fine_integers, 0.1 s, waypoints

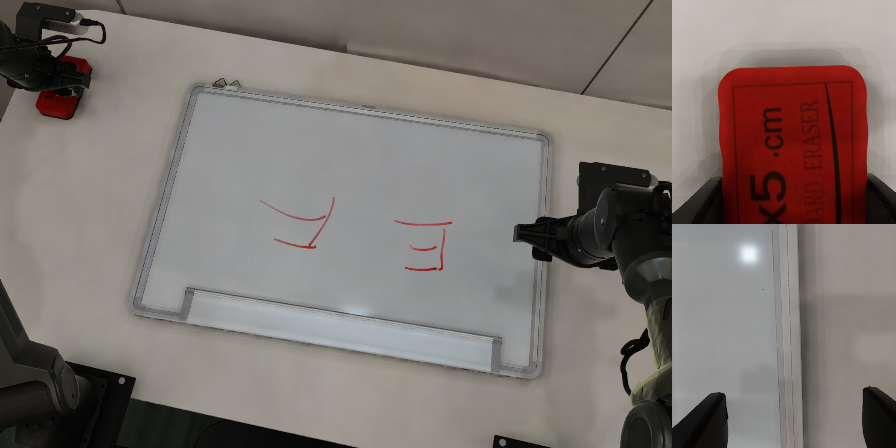R 326 -299 114, 18 1 -98, 6 -100 0, 55. L 476 503 20, 27 -2 -96, -1 -100 2, 55. Camera 6 -56 923, 34 7 -94, 21 -98 0
32585,-29948,11357,-31265,-882,-2809,5543,47567,50308,1967,30951,-71,4241,5461

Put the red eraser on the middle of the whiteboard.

32496,-29978,11285,-31282,-888,-2855,5648,47688,50331,6680,31007,-85,4133,4607
